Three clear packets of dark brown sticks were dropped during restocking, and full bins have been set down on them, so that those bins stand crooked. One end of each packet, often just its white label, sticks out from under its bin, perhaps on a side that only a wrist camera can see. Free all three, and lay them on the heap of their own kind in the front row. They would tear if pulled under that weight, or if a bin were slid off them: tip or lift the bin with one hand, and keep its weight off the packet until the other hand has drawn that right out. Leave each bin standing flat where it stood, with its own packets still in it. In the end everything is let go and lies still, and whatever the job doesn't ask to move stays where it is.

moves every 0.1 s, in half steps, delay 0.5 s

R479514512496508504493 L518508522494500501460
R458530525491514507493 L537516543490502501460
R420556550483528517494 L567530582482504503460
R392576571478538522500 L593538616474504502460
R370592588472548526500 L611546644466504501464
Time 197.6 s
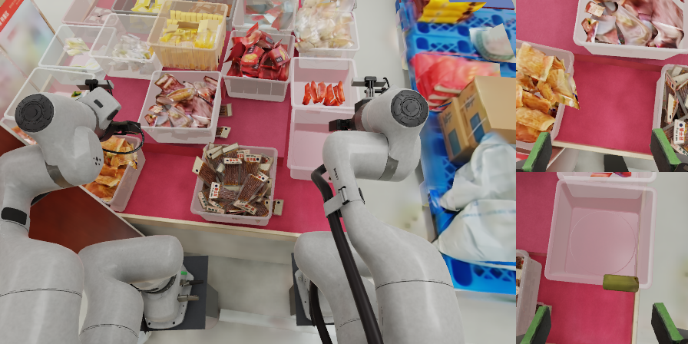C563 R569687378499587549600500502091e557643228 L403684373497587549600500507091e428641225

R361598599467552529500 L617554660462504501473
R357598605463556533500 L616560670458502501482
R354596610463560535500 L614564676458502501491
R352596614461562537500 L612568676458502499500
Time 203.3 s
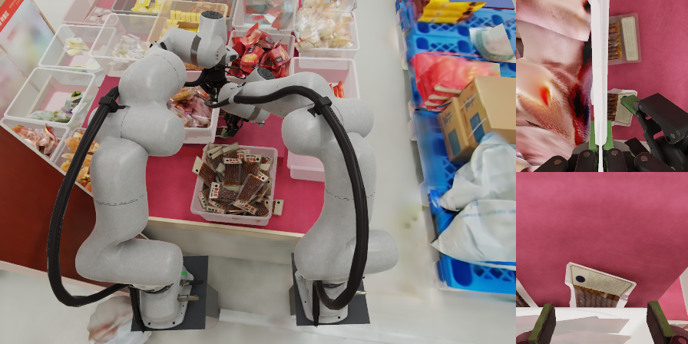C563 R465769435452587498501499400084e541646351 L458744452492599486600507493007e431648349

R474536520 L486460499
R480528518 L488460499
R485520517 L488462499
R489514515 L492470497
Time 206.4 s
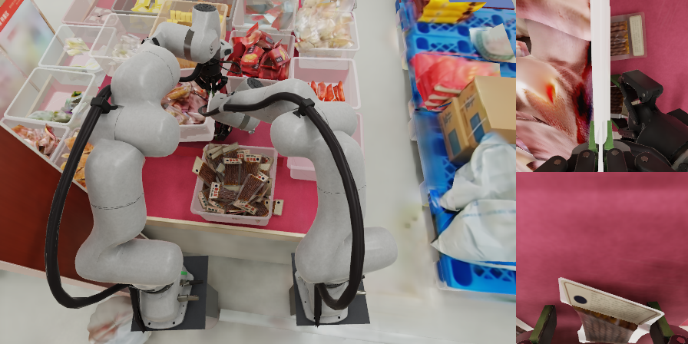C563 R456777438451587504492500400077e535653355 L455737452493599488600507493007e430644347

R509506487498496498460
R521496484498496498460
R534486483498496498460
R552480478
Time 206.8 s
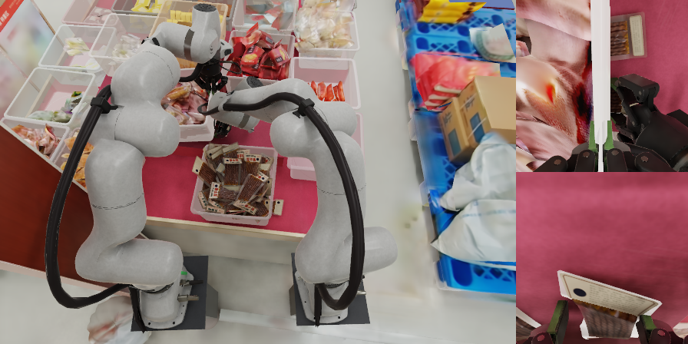C563 R455776438451587504492500400054e535653355 L455737452493599488600507494007e430644347

R568474476
R597474472
R619474468498494498490
R631472465500494498490
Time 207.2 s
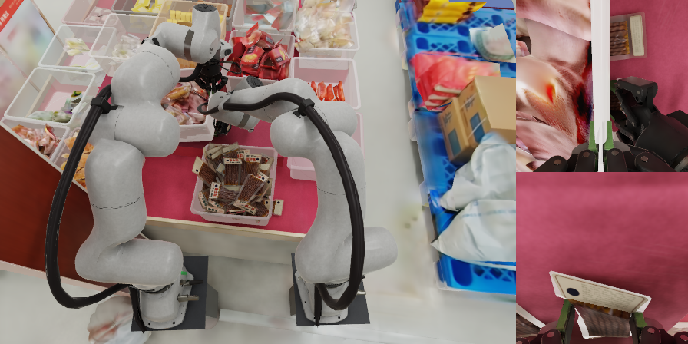C563 R455776438451587504492500400052e536652354 L455738452493599488600507494007e430644347

R632472459500492498490
R624470452498492500490
R619470450498492500490
R602452450498492500490
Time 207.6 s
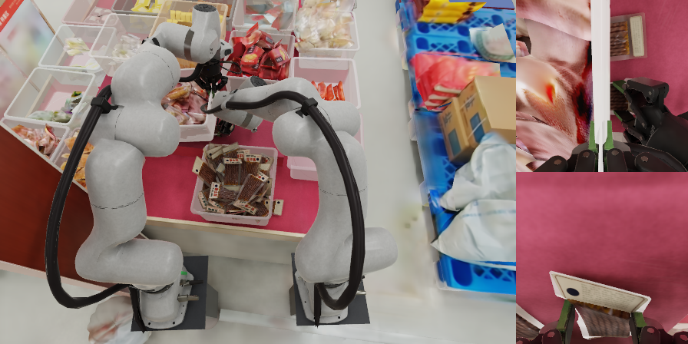C563 R462776438452587505491500400052e539650354 L455738453493599488600507494007e430644347

R500500500500500500490
R500500500
R482500504
R482500501
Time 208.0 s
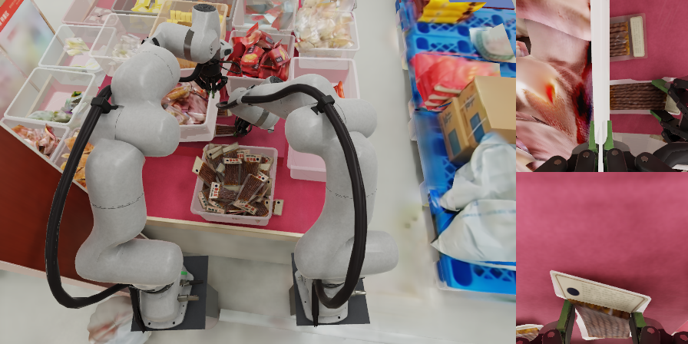C563 R478776438453588505489500401051e545647353 L455738453493599488600507494007e430645347

R490500499
R496500498
R496500498
R496500498
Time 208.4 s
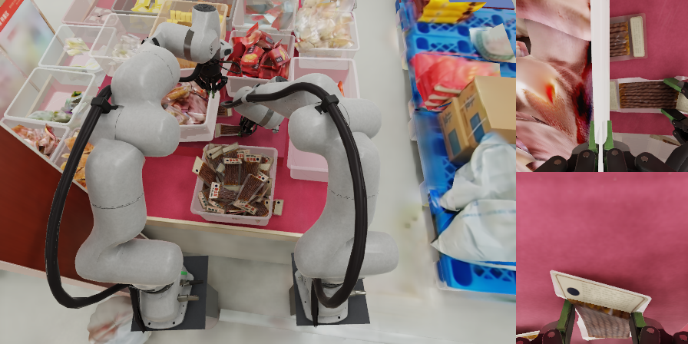C563 R480776439452588506489500401051e546646352 L455738453493599488600507494007e430645347

R512488495500496500490
R529476492500494500490
R543464490500490500490
R559452487500488502490
R566426483500488502490
R562400477500490500490
R552360458500490500490
R545328438502492498490
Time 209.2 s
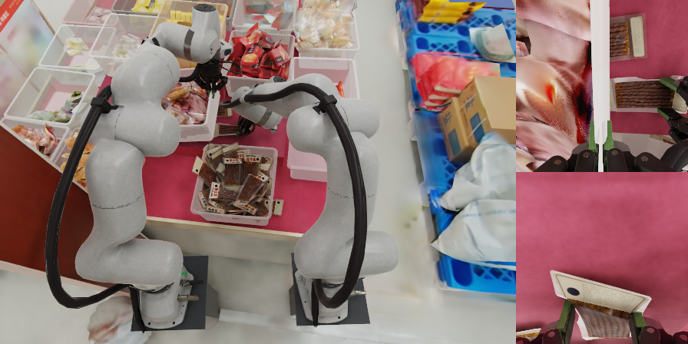C563 R479776439452588505489500401051e546646352 L455738453493599488600507494007e430645347

R537328391502494498490
R533340348
R528372306
R526398283
